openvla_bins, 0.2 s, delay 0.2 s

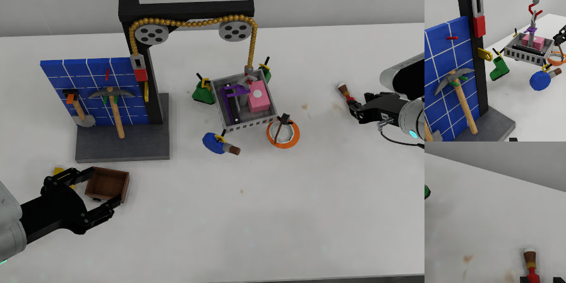R 269 -70 853, -26 -23 94, 91 -38 16, 28. L -164 69 681, 58 -28 76, 69 66 -28, 53. Camera 794, 0 -40 -92

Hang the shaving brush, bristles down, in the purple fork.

125 124 134 128 129 127 114 128 128 128 128 128 128 217
